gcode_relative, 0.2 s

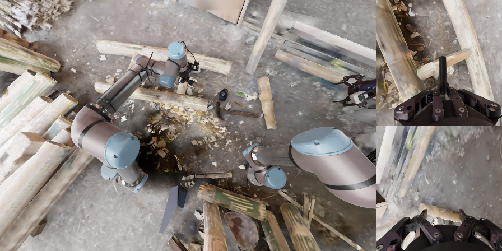R 466 -761 325, 31 17 -94, -94 -12 -33, 88. L 611 56 208, 20 -12 -97, 83 -51 24, 20. Camera 82 7 969, 25 3 -97, 5 -100 -2

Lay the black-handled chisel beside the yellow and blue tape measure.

T2 G91 G1 X27.5 Y-41.8 Z-4.9 A-2.2 B-2.2 C0.5 S0.0
